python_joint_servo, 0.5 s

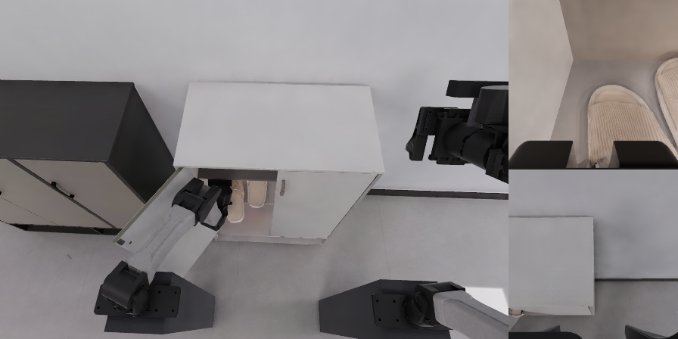R joints 8 67 73 -49 6 5, 298 -304 211, 74 0 -68, 0 -100 0, 73. L joints -22 203 109 59 -24 -13, 458 211 -450, 84 10 -53, 9 -99 -6, 6. Camera -33 37 736, 46 3 -89, 4 -100 -1
right.servo_j([0.136, 1.161, 1.271, -0.861, 0.104, 0.094])
right.gripper.move(0.073)
left.servo_j([-0.386, 3.544, 1.897, 1.025, -0.425, -0.219])
left.gripper.move(0.006)

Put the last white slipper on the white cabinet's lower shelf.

right.gripper.move(0.074)
left.servo_j([-0.384, 3.547, 1.901, 1.054, -0.420, -0.223])
left.gripper.move(0.021)
